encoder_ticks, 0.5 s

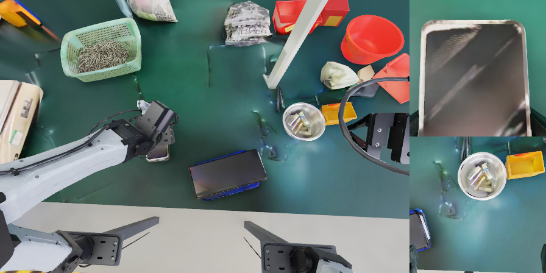R joints -12 78 98 -84 -7 -12, 278 -346 309, 47 3 -88, 4 -100 -1, 98. L joints -34 109 65 -28 -21 -39, 362 135 28, 45 12 -89, 15 -99 -6, 74. Camera 152 -50 619, 32 4 -95, 4 -100 -2
1914,2930,3166,1095,1967,1907,98,1658,3287,2790,1731,1812,1607,74

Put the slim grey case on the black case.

1914,2930,3166,1095,1967,1907,98,1596,3181,2882,1644,1897,1789,58
